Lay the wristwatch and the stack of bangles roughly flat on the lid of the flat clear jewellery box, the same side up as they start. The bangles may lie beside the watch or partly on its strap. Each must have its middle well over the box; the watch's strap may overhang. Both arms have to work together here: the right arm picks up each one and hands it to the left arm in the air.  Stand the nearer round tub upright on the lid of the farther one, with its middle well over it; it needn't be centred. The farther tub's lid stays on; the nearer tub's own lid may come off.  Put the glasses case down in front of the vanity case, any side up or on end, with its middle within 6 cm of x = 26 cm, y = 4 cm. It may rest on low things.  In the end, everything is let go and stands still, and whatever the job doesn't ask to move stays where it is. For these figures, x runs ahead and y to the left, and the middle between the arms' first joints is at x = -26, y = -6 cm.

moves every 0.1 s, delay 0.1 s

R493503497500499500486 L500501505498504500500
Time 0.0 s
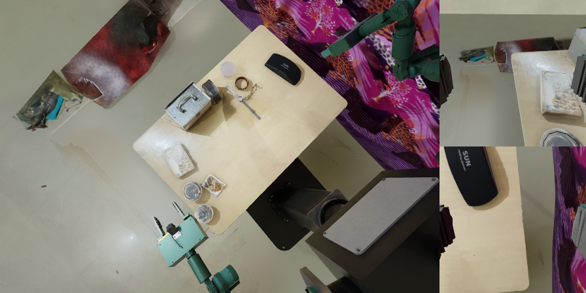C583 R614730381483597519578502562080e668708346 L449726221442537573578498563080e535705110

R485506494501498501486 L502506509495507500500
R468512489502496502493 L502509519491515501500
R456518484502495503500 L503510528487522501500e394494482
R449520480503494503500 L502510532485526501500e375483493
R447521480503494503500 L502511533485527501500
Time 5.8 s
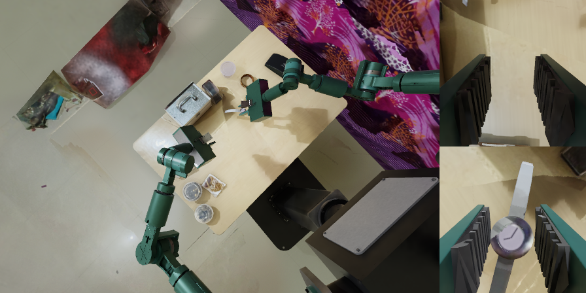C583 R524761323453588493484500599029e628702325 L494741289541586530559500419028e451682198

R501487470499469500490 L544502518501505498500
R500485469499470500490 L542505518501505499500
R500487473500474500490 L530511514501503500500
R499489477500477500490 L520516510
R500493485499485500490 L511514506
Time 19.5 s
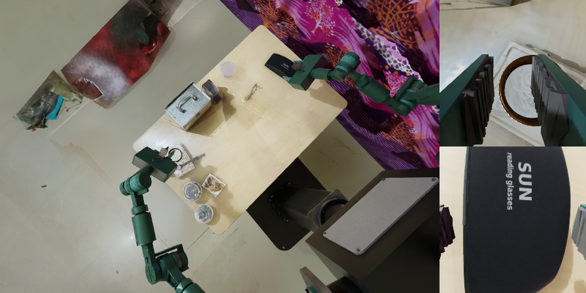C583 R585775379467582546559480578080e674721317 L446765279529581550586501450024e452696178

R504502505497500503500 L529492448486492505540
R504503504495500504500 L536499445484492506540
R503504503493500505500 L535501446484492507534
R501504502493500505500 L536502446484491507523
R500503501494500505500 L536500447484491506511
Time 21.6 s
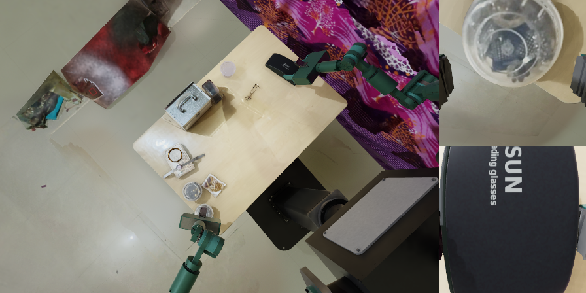C583 R585775378457584533560500580079e679719322 L482772207500600500598500483079e461703141

R470484454499492501490 L499520494
R456494455500487501490 L500517498
R450497455500486500490 L500514500
R449497456500487500490 L501511500e507504496
R448497457500487501490 L501506499501500499495e506503496
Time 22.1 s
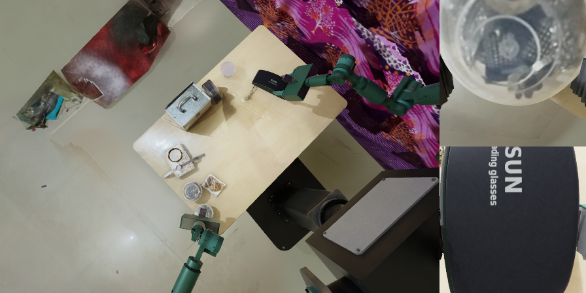C583 R566770355452584524545500589079e668720316 L481781205499600500598501483079e462703138

R448498456500486501490 L501502500501500499495
R448498456500486500490 L500500500500500500491
R448497456500487500490 L500500500500500500491
R448497456500487501490 L500500500500500500491
R448497456500486501490 L500500500500500500491
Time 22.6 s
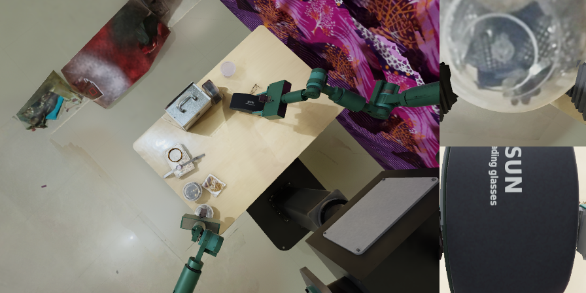C583 R540770332447584512522500598079e648716312 L481783205500600501598500482067e464704137

R448497456500486501490 L500500500500500500491
R448496456500487501490 L500500500500500500491
R454501463500490500490 L500500500500500500495
R459505471500492501490 L500500500500500500495
R468511481499496501490 L500500500500500500495
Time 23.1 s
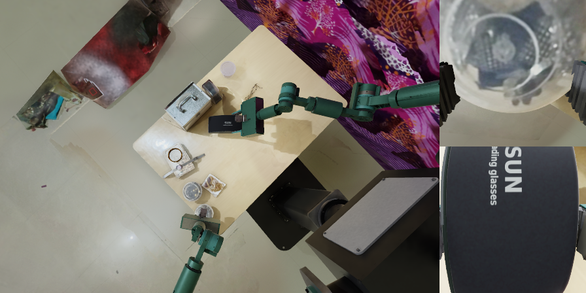C583 R515771311446584500499500600079e627706307 L481783205500600501598500482064e464704137

R474515489e471475501 L500500500500500500506
R486512494e482483504
R494507499
R498505500
R499503499
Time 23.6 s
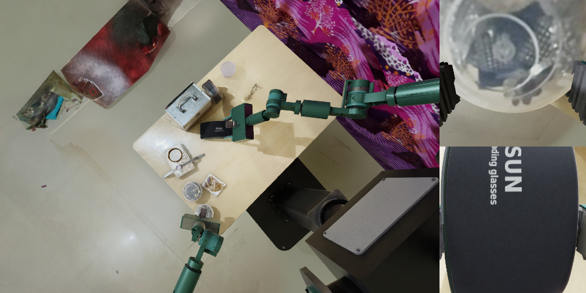C583 R507778307446584498498501600079e616698307 L481783205500600501598500482064e464704137

hold
hold
hold
hold
R500499500500500500514 L500492501
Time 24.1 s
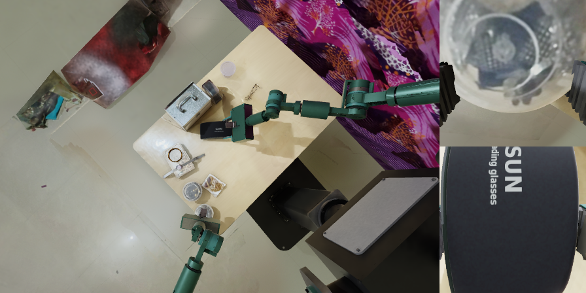C583 R507778307446584498498501600079e616697307 L481783205500600501598500482064e464704137

L499485501
L496473508
L492464515
R500493500 L485474530
R500486500e503500509 L479488541
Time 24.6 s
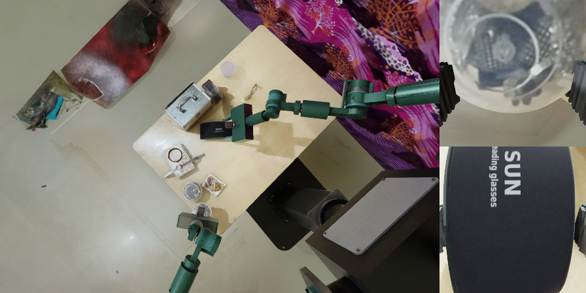C583 R506777307445584498498501600082e616698308 L479772209500600500598500482065e461703143

R502473500e507503512 L478494544e498504540
R505462502 L480496541e500503538
R524461501 L486504531
R543465501 L490510522
R545473502 L495510510
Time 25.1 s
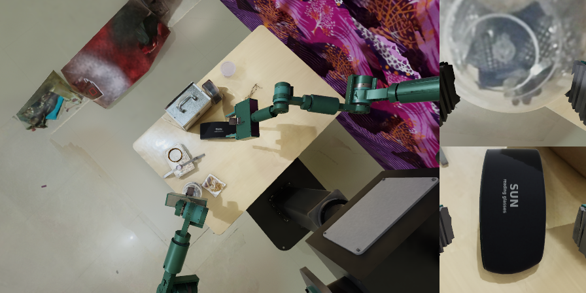C583 R512759307444583498497501600081e623702313 L468770228500600501598500483065e459704159

R538479502 L499507503
R526487501 L500505501
R516493500 L500503501
R508497500
R503499500
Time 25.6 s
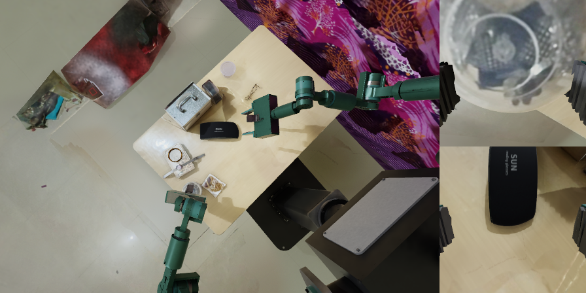C583 R527751307445583498497501600081e634709317 L468773230500600501598500483065e460705161

hold
hold
hold
L500500500500500500515
L500500500500500500515
L500500500500500500509
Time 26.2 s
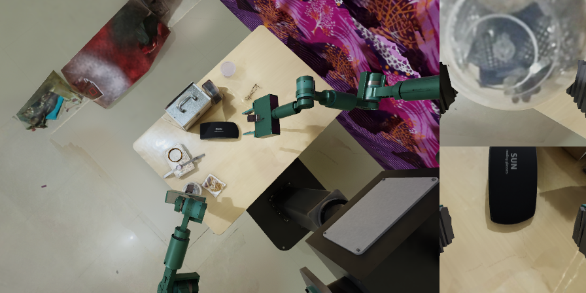C583 R527751307445584498497501600081e635709317 L468773230500600501598500483075e460705161

hold
L500493496
L499486492
L496476480
L494469470502500500500
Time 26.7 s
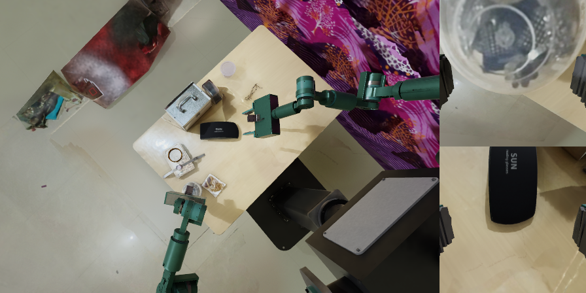C583 R527751307445584498497501600081e635709317 L467769227500600501598500482079e459703157

L493474463508500499500
L493481459513500498500
L494489467509500499500
L496495478505500499500
L498498491e505496482
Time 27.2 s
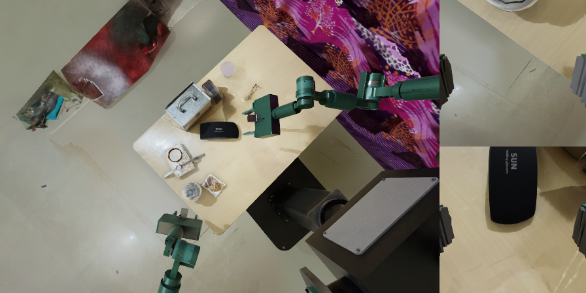C583 R527751307445584498497501600081e635709317 L465759211502599516598500482079e455695132

L499500496e504502495
hold
hold
hold
hold
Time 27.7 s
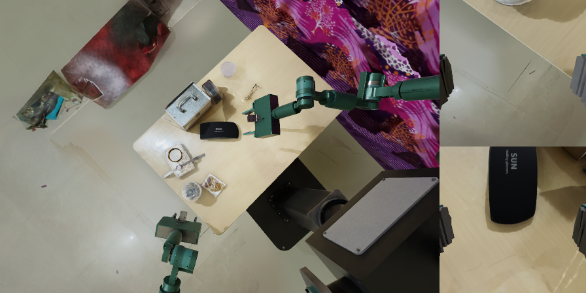C583 R527751307445584498497501600081e635709317 L464758209503599517598500482079e456694128

hold
hold
hold
hold
hold
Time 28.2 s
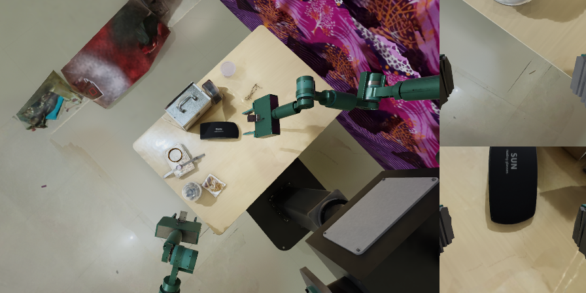C583 R527751307445584498497501600081e635709317 L464758209503599517598500482079e456694128

hold
hold
hold
hold
hold
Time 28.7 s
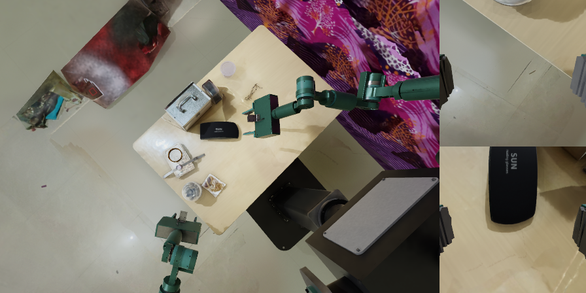C583 R527751307445584498497501600081e635709317 L464758209503599517598500482079e456694128

done
